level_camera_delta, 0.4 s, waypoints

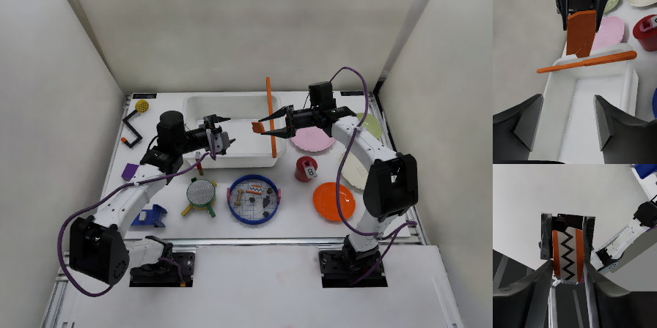R 52 662 536, -95 30 4, 19 71 -67, 34. L -50 664 526, 89 14 43, 24 65 -72, 57. Camera 959, 0 85 52, 100 0 0

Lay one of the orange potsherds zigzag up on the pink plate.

R543474536542510478466 L443512520478473499501
